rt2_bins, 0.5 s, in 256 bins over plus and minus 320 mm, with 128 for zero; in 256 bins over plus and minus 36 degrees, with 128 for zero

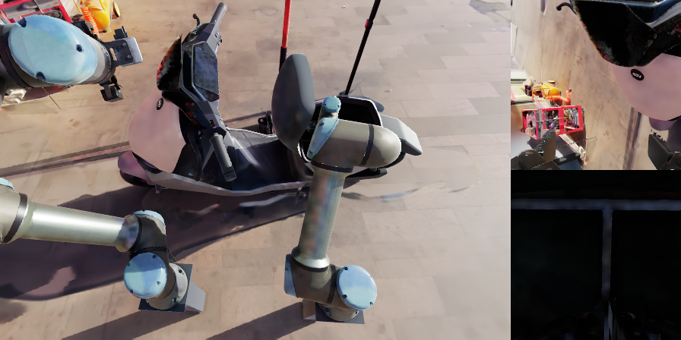R 754 -315 514, 22 -6 -97, 97 13 21, 8. L 359 333 1210, 73 35 -59, -53 -26 -81, 88. Camera -133 -32 1568, 54 4 -84, 6 -100 -1

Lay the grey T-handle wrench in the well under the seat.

0 128 128 126 128 128 128 248 128 128 128 128 128 128 0
